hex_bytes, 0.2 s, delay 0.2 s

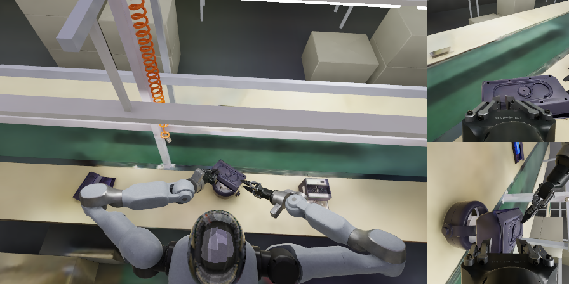R 180 1206 476, -72 45 53, -35 -89 28, 46. L 51 1204 550, 54 58 60, 74 0 -67, 12. Camera 1412, 2 86 52, 100 -2 0

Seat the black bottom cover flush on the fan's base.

8047D38278047FC80D7C28068067F8800800800E22
